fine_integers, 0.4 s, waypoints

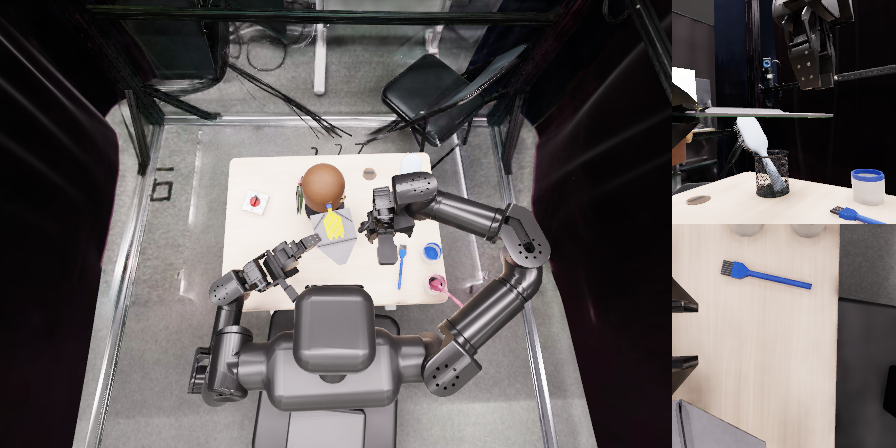R 341 -148 237, -8 -3 -100, -4 100 -3, 31. L 361 39 194, 51 -86 2, 6 2 -100, 2. Camera 25 1 1270, 33 -2 -94, -4 -100 1
34114,-14796,23660,586,-30641,440,3087,36065,3875,19366,-4533,18946,-18962,209

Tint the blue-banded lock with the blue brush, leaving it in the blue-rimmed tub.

31054,-20079,22740,-302,-31271,398,3000,35916,3801,20078,-5153,19122,-19180,0
